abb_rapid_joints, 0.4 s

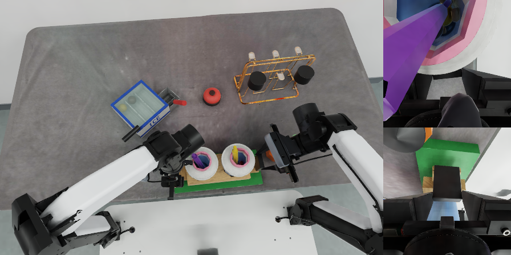R joints 5 72 48 -70 -38 -96, 164 -182 108, -12 62 -78, -99 -16 2, 45. L joints -55 88 70 -70 0 -140, 156 78 110, -1 -2 -100, -100 10 1, 45. Camera 35 33 796, 35 -2 -94, -8 -100 -1
T_ROB_R: MoveAbsJ [4.8,72.3,47.6,-69.6,-37.9,-95.9], vmax, fine, tool0;
T_ROB_R: g_MoveTo 45.2;
T_ROB_L: MoveAbsJ [-55.0,87.6,69.7,-70.2,-0.1,-139.5], vmax, fine, tool0;
T_ROB_L: g_MoveTo 44.7;

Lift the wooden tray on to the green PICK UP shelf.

T_ROB_R: MoveAbsJ [4.9,72.4,45.1,-66.4,-37.8,-95.8], vmax, fine, tool0;
T_ROB_R: g_MoveTo 25.8;
T_ROB_L: MoveAbsJ [-55.2,87.8,66.9,-66.6,0.1,-139.4], vmax, fine, tool0;
T_ROB_L: g_MoveTo 25.6;
